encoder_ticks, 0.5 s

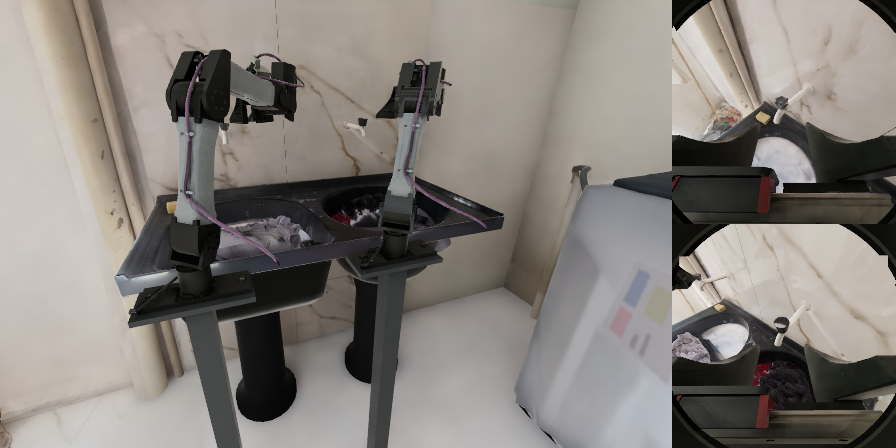R joints -43 110 100 -7 -83 -15, 447 -416 314, 76 64 -4, 64 -77 -3, 73. L joints -40 105 91 2 -80 -11, 448 76 312, 76 65 -4, 65 -76 -2, 74. Camera -583 138 384, 86 -31 -40, -34 -94 0
1560,3303,3184,1972,1109,1873,73,1598,3248,3089,2066,1140,1925,74

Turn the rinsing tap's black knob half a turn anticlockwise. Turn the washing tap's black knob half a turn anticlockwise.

done
